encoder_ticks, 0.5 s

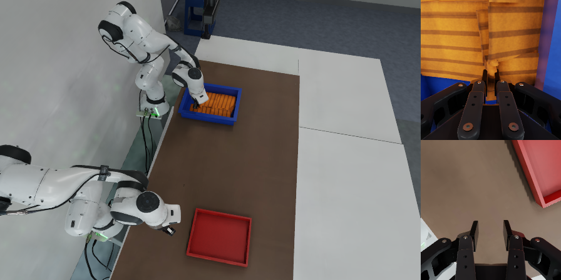R joints 10 -39 -12 -156 -9 118 -58, 337 -419 167, 0 0 -100, 90 -44 0, 37. L joints -7 -32 -12 -168 7 133 -17, 294 374 59, -4 22 -97, -5 -97 -22, 12. Camera 576 -625 1270, -11 53 -84, 98 21 1
2164,1600,1910,272,1949,3395,1388,37,1964,1688,1911,131,2126,3559,1851,12

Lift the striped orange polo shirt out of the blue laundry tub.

2164,1600,1910,272,1949,3395,1388,37,1928,1579,1919,66,2099,3533,1846,1
